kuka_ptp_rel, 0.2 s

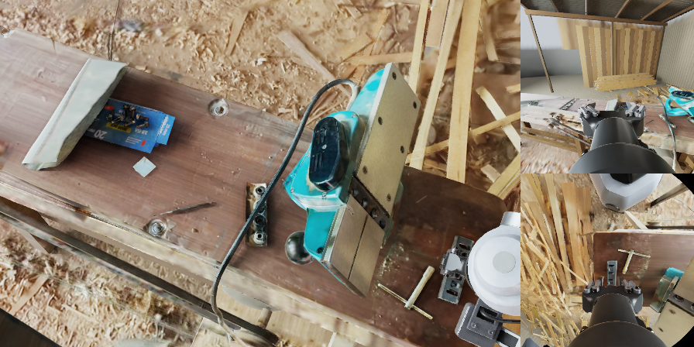R joints -130 -14 70 123 -37 4 -62, 372 -362 33, 28 -14 -95, 46 89 0, 42. L joints 100 -62 -73 -136 -41 33 21, 420 330 258, 93 -26 -25, -26 -96 0, 90. Camera 121 -26 941, 44 -4 -90, -10 -100 0

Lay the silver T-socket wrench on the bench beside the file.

R: PTP_REL {A1 0.01, A2 -1.03, A3 0.60, A4 -0.56, A5 3.36, A6 -0.36, A7 -0.38}
R: GRIP(42.3)
